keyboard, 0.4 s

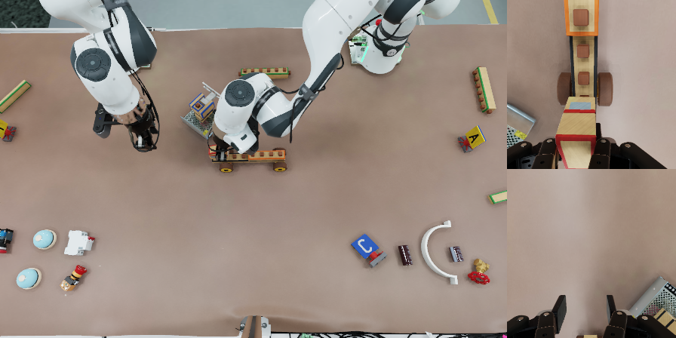R -324 835 412, 1 100 1, -1 -1 100, 48. L -135 935 414, -27 96 0, 1 0 -100, 32. Camera 1038, -2 94 35, 100 2 0

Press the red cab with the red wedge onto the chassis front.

R> x1 L> x32
